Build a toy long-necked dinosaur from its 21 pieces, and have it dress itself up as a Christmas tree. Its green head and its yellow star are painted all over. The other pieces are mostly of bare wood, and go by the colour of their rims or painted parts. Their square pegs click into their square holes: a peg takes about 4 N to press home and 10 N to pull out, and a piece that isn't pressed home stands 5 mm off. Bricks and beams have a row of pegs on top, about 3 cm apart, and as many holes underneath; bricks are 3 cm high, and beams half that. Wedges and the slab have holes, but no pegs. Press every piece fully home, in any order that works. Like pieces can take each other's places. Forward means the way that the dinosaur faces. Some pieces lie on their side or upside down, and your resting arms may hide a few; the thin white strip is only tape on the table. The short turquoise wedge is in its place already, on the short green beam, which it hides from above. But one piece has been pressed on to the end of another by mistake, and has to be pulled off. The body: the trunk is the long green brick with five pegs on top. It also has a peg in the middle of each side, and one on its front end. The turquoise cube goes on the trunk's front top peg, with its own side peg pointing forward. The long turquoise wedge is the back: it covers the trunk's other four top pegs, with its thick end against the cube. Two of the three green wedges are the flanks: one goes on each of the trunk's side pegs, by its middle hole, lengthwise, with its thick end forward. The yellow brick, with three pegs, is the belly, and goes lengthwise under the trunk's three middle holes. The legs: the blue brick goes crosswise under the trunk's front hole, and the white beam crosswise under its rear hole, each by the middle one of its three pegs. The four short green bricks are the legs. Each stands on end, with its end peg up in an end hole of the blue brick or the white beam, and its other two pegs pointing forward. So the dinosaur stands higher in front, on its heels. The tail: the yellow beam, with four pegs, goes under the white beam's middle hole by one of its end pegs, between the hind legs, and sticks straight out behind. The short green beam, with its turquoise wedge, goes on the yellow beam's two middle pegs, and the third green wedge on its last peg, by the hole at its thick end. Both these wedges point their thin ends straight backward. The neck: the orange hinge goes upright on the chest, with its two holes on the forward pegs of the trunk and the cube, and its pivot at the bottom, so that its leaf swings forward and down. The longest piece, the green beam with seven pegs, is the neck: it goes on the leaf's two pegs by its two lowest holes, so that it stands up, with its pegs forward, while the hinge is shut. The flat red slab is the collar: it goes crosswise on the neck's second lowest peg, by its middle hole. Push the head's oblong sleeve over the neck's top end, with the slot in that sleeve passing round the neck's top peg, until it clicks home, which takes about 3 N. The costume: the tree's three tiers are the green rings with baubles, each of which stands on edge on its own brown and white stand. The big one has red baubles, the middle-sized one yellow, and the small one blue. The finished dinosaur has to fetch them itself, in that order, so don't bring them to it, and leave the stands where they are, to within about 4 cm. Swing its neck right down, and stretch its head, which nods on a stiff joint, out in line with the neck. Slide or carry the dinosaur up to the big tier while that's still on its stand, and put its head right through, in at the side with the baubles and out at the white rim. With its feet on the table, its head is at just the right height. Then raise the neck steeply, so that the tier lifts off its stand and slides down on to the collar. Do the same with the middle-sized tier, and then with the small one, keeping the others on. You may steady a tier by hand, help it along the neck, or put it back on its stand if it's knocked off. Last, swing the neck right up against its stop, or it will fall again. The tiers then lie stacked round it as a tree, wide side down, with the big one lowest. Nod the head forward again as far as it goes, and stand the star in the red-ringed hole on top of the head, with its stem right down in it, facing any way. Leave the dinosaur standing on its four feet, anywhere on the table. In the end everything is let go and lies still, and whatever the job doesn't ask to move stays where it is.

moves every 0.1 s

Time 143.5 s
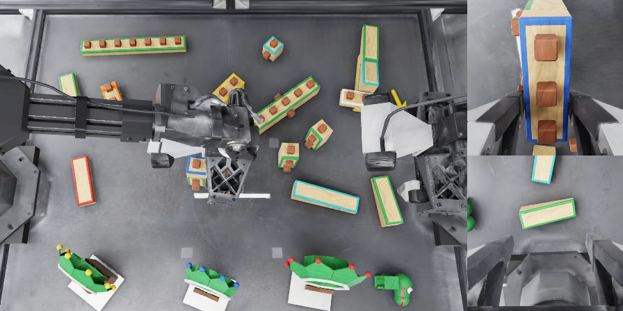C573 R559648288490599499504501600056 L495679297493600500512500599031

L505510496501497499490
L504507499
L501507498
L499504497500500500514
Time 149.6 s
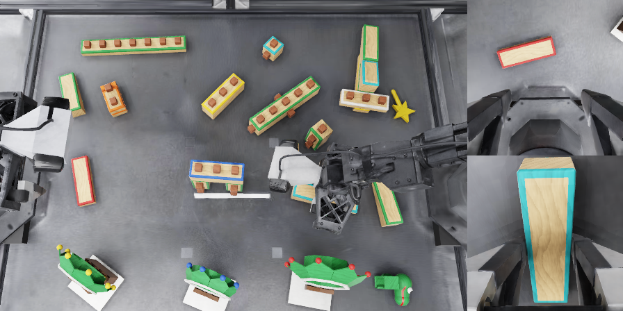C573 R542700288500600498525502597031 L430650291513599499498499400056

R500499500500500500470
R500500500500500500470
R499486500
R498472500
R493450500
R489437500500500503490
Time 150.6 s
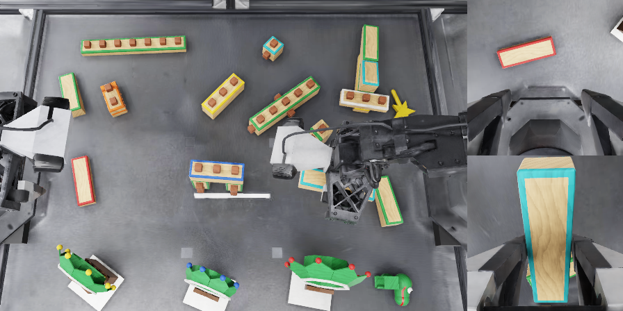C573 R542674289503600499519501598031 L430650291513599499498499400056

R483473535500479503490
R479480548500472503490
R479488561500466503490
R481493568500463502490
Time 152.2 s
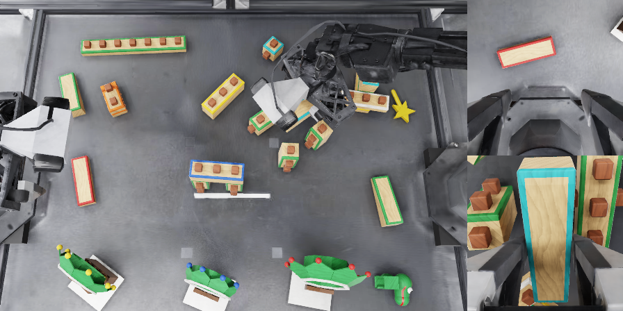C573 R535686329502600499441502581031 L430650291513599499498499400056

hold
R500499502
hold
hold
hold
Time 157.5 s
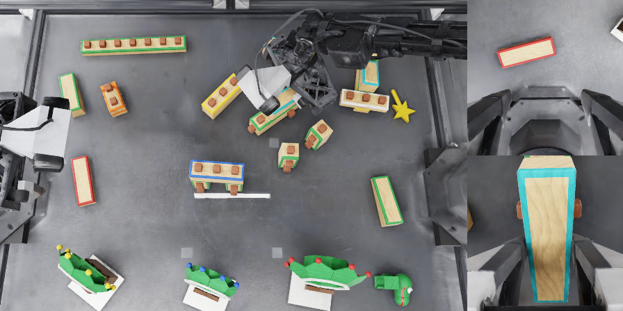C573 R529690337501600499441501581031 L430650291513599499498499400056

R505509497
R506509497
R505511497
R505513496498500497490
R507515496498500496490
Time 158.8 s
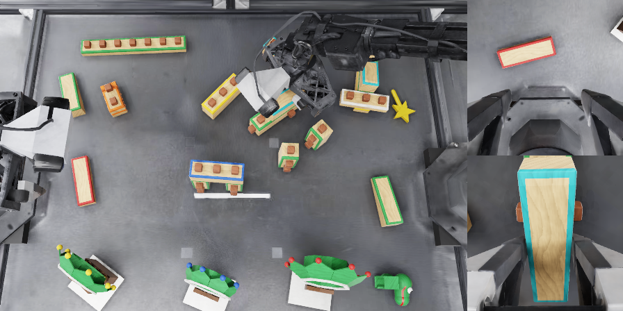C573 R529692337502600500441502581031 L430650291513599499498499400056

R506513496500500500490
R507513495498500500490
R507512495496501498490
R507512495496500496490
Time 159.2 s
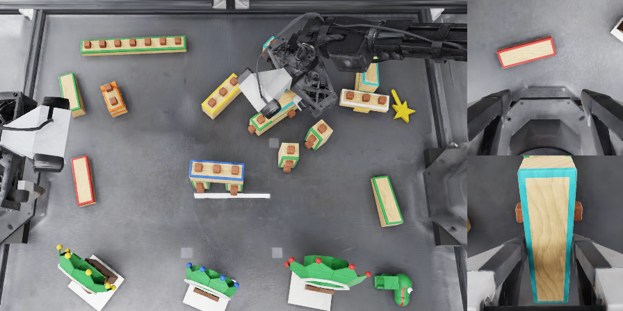C573 R529692337500600500441500581031 L430650291513599499498499400056

R507512495497500496490
R506512495497500496490
R507512496497500496490
R507512496497500496490
R507512496498500496490
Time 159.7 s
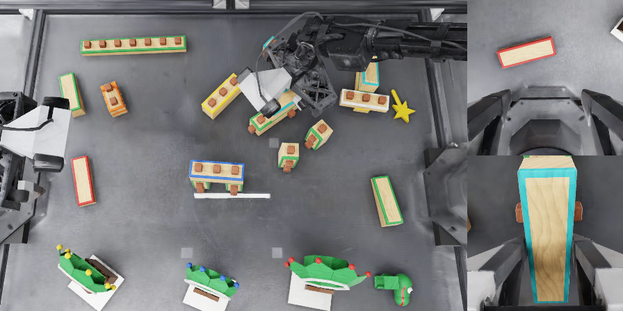C573 R529692337500600500441501581031 L430650291513599499498499400056

R507512495498500496490
R507512496498500496490
R507512496497500496490
R507512496497500496490
R503503498499500498490
R501493500500500501490
R497487499
R493480499500499500490
R477475497500496500490
R462474496501493502490
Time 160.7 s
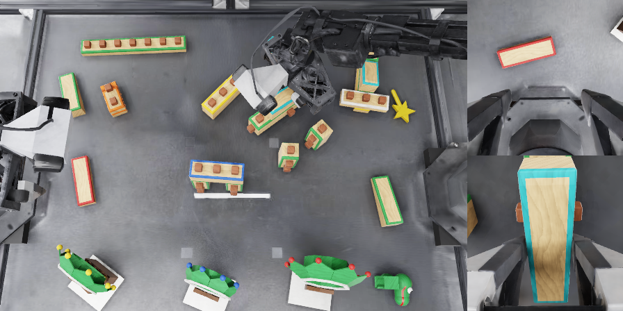C573 R526688336503600498439503580031 L430650291513599499498499400056

R461479494501492502490
R464483492501492501490
R467484492501493501490
R470485492500494501490
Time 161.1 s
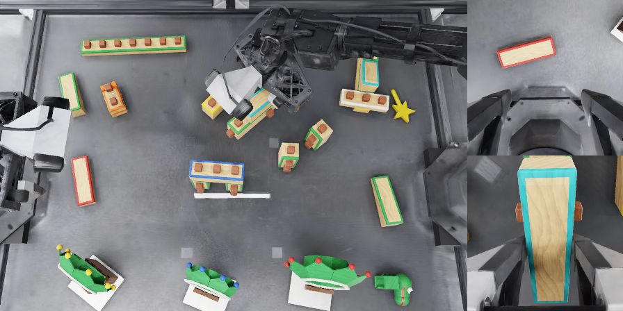C573 R515683334504600499433504574031 L430650291513599499498499400056

R474486494500495501490
R479488496501496502490
R483489497501497503490
R485489497501497502490
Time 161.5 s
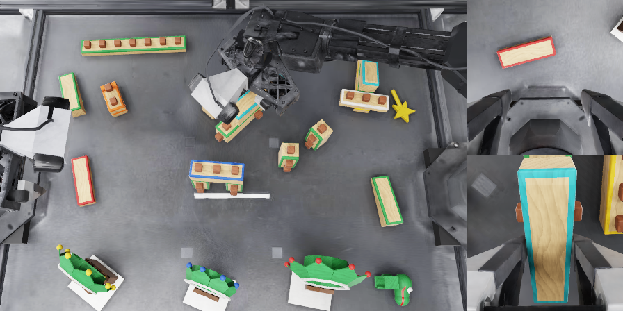C573 R510682332504600499430504572031 L430650291513599499498499400056

R487489497500497502490
R487490496500497502490
R487490496501497502490
R487490496501497502490
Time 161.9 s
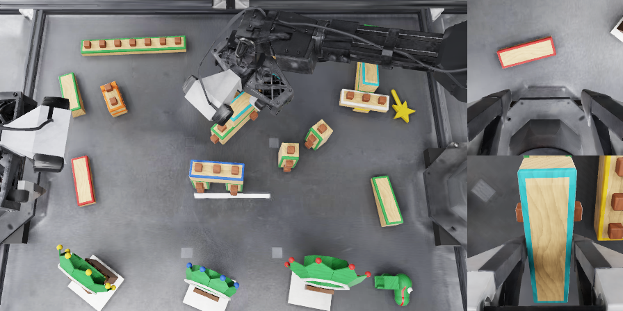C573 R507681331505600498429504570031 L430650291513599499498499400056

R486490496501497502490
R490491498501498502490
R492491500
R494492501
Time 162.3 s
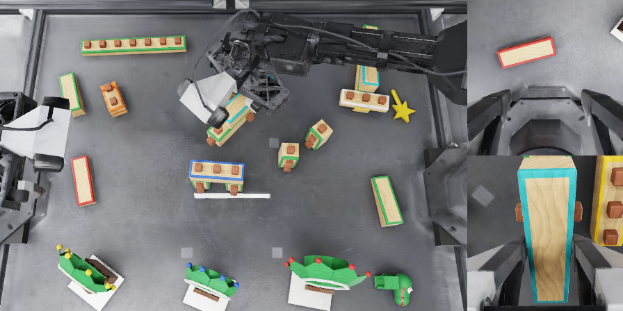C573 R506680331505600499428504569031 L430650291513599499498499400056

R494492500
R494492500
R494493500
R496494500
R497495500
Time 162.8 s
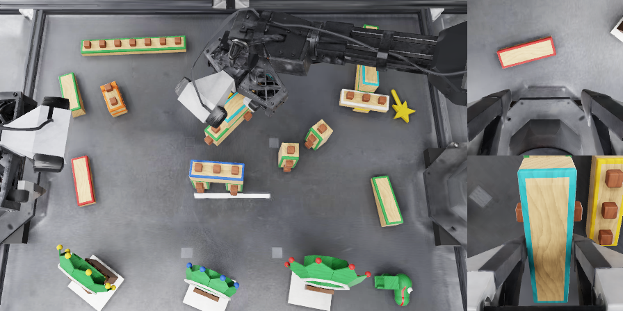C573 R505679331504600499427503569031 L430650291513599499498499400056

R498496500
R499497500
R500498500
R500498500
R500498500
hold
hold
R500498500
hold
R499498500
R500498500
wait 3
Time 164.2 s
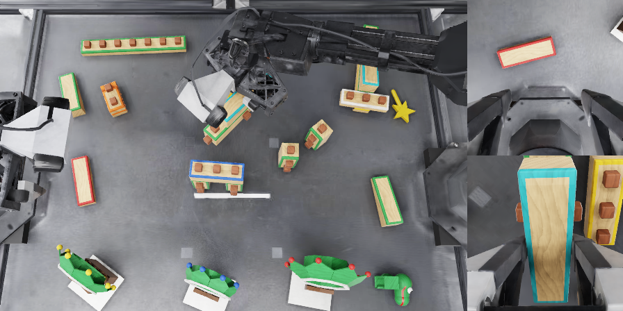C573 R504678331503600500427502568031 L430650291513599499498499400056

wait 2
R494501511
R489501520
R489505522
R492509523
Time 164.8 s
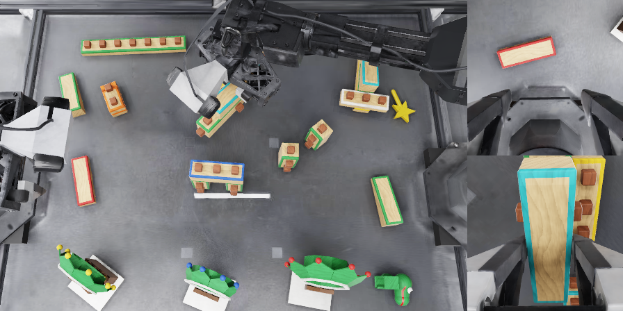C573 R501676335501600500426501568031 L430650291513599499498499400056

R493510522500501499490
R494510519
R495510516
R496510514
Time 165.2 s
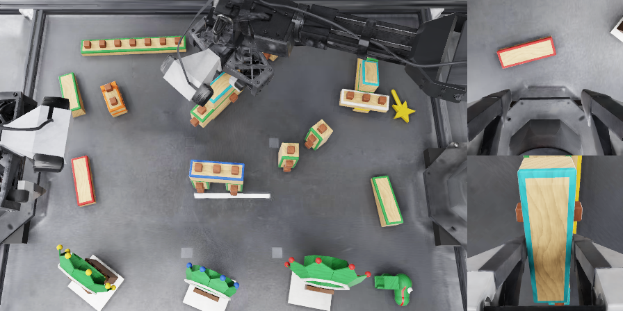C573 R498676339501600501426500567031 L430650291513599499498499400056

R498509512
R499512510
R500514509
R500516509
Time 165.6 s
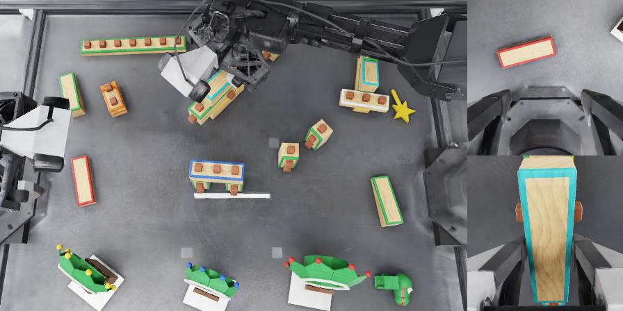C573 R497678341501600501426500567031 L430650291513599499498499400056

R500514509
R500511508
R501510506
R502509505
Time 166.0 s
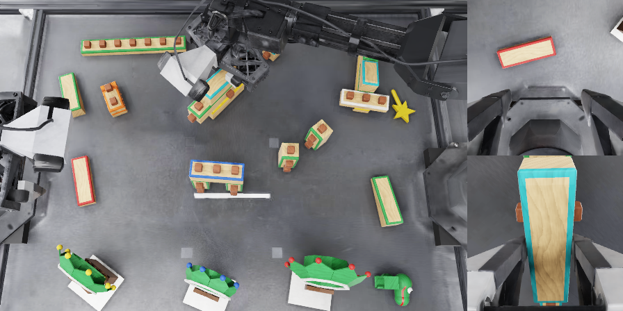C573 R497679342501600501426500567031 L430650291513599499498499400056

R502509505
R502509505
R502507504
R500503503
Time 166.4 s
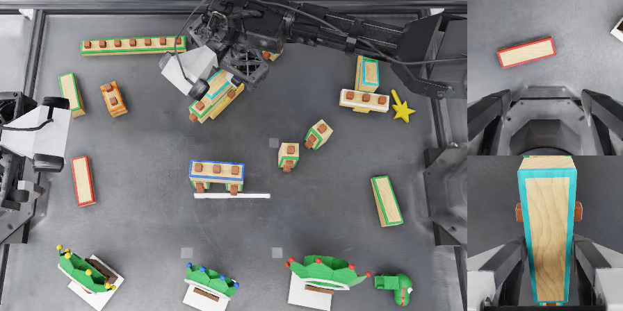C573 R497681343502600500427501568031 L430650291513599499498499400056

R500502502
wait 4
R500500500
R500502500
R500502500
R500503500
R500504500
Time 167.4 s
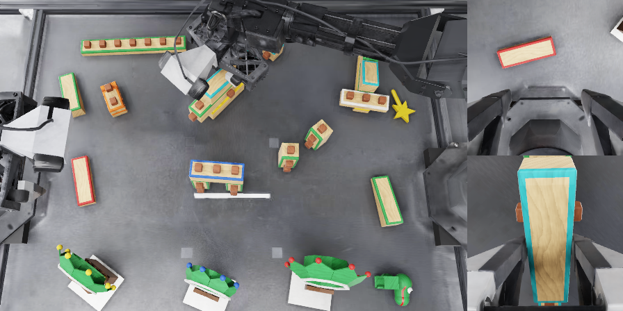C573 R497681343502600500427501568031 L430650291513599499498499400056

R501505499
R502505499
R502506499
R502507498
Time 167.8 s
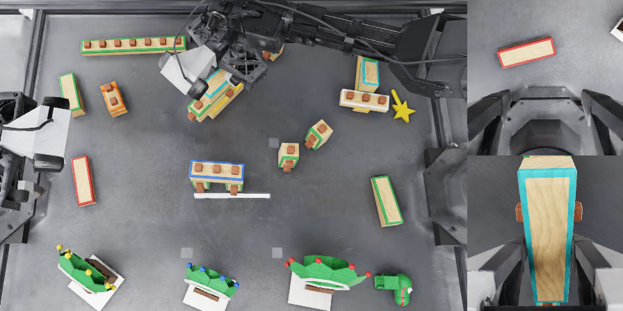C573 R496682344501600501427500568031 L430650291513599499498499400056

R503506498
R503505498
R503504498
R503504498
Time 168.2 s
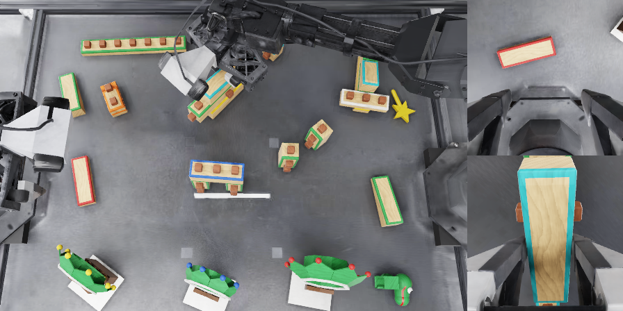C573 R497682344501600501427500568031 L430650291513599499498499400056

R503504499
R502502499
R501502499
R501502499
R501502499
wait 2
R501502499
R502504499
R502506499
R504507500500500498490
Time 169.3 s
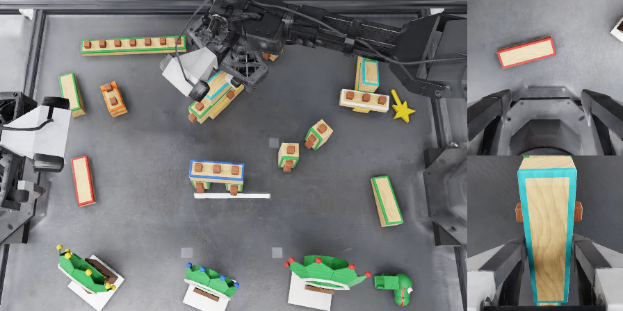C573 R497683343501600501427500568031 L430650291513599499498499400056

R505510500500500497490
R505512500500500496490
R506514499500500496490
R505516499499500496490
R506518500499500496490
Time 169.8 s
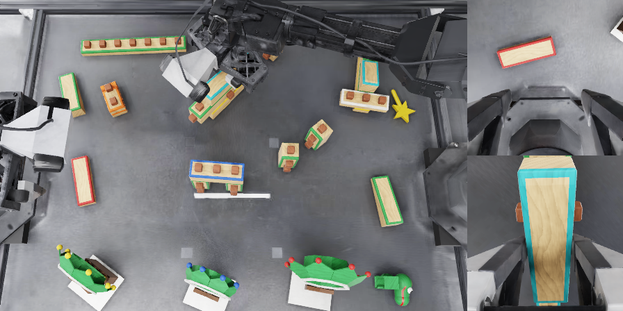C573 R497683343501600501427500568031 L430650291513599499498499400056

R507520499499500496490
R508521500499500495490
R508518500497500497490
R508518499496500498490
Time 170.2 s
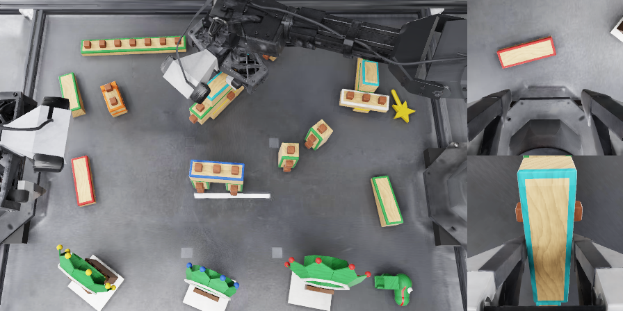C573 R497684344501600501426500568031 L430650291513599499498499400056

R508518499496501495490
R507517500497501491490
R507516499500501491490
R507516498504501493490
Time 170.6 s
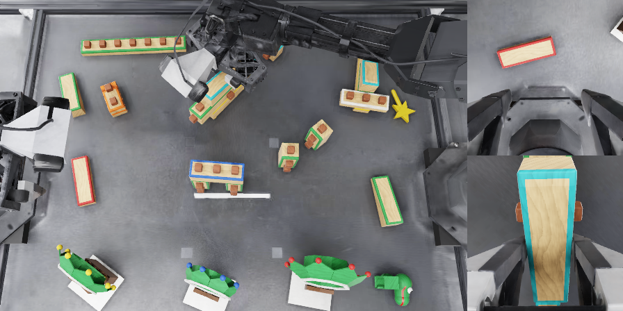C573 R497684344503600501426502567031 L430650291513599499498499400056

R508516499503501498490
R508518498501501502490
R508518499497501500490
R507518501494501497490
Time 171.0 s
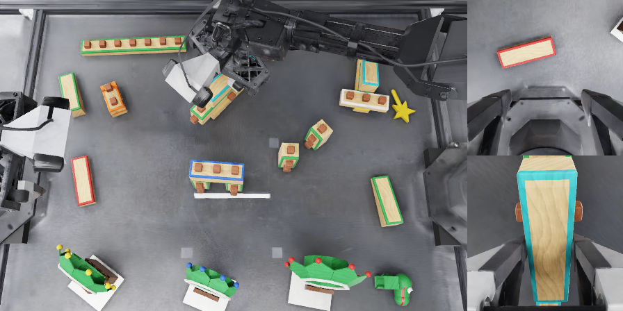C573 R497684343500600503426498567031 L430650291513599499498499400056

R506518500495501494490
R506517500498501494490
R507516500499501495490
R506516500498501495490
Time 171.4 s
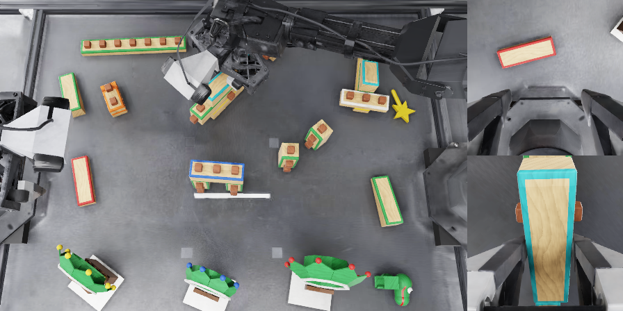C573 R497684343501600502426500567031 L430650291513599499498499400056

R507517500499501495490
R507516499499501495490
R507517499498501495490
R507517499498501495490
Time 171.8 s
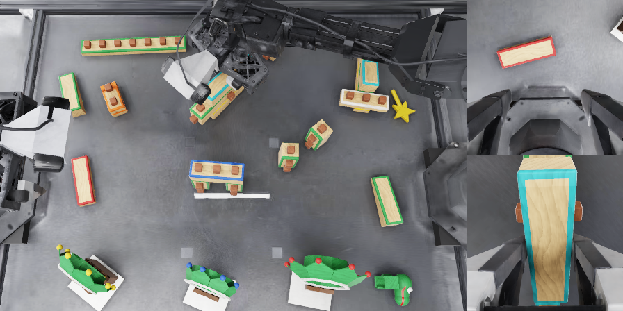C573 R497684343501600501426500567031 L430650291513599499498499400056

R507516500499501496490
R507517500499501496490
R504508500499501498490
R501501500499501501490
R501502500499501500516
R501503499499501500516
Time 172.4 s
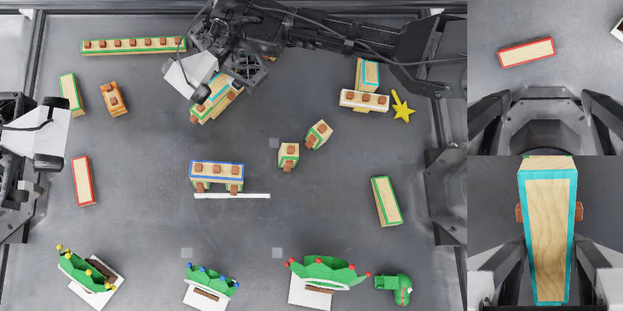C573 R497685343502600501426500567037 L430650291513599499498499400056

R501503500499501500513
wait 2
R498499501
hold
R507499510
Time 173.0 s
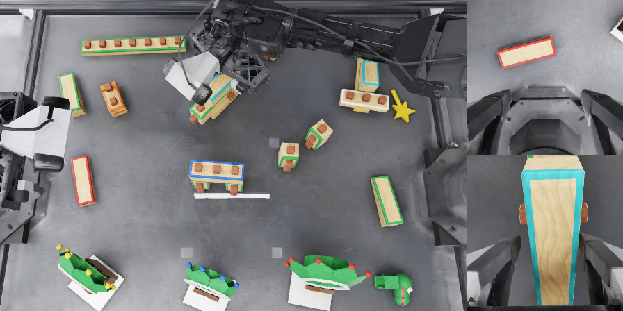C573 R498686343502600500426501568045 L430650291513599499498499400056

R515499518
R522498525
R523494527500500500500
R515494519
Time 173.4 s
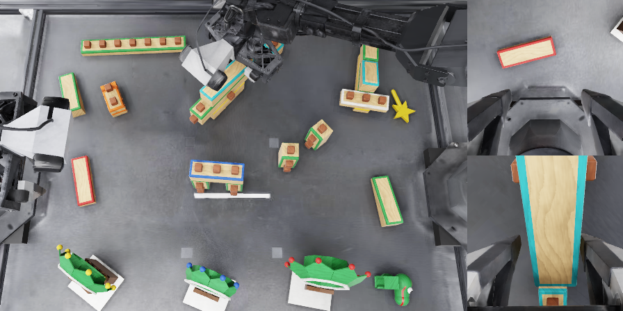C573 R505689351504600499427504568045 L430650291513599499498499400056

R509498511
R503496504
R499493501
R499491500501499502495
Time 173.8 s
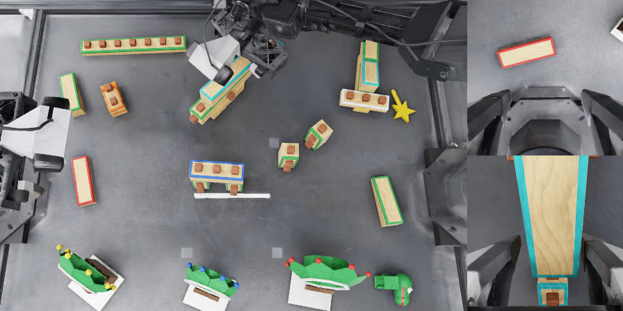C573 R507690353504600499427504568044 L430650291513599499498499400056

R499491500501499502495
R499490500
R498491500
R499495500
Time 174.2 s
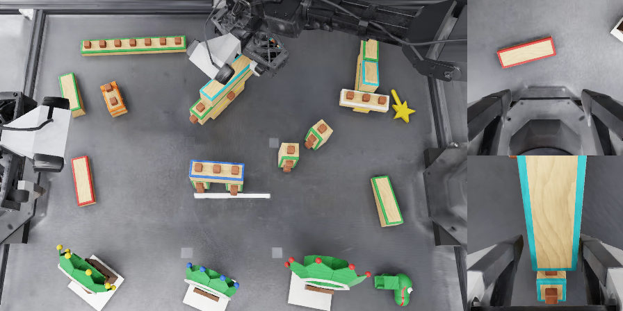C573 R507688353502600500427502568041 L430650291513599499498499400056

R499497500
R499499499500500500460
R500499500500500500460
R500499500500500500470
